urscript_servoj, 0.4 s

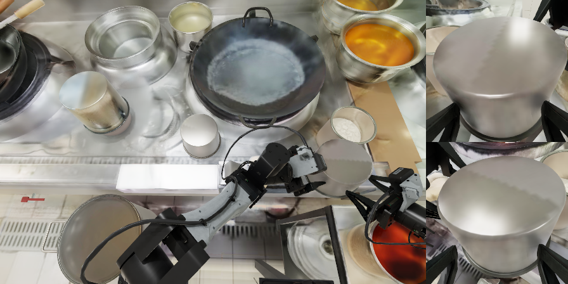R joints -56 92 67 -65 -58 -87, 273 -360 167, 71 48 -52, 54 -84 -4, 78. L joints -46 117 73 25 32 9, 325 -256 149, 17 -94 -28, -98 -18 2, 78. Camera 152 -2 709, 42 5 -91, 2 -100 -5
servoj([-0.9799, 1.6086, 1.1708, -1.1360, -1.0177, -1.5260]) # right
rq_move(52) # right
servoj([-0.8068, 2.0429, 1.2709, 0.4310, 0.5609, 0.1626]) # left
rq_move(52) # left

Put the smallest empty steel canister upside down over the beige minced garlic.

servoj([-0.9696, 1.5385, 1.2216, -1.2507, -1.1636, -1.5517]) # right
rq_move(56) # right
servoj([-0.8185, 1.9564, 1.2885, 0.4362, 0.6199, 0.1379]) # left
rq_move(56) # left
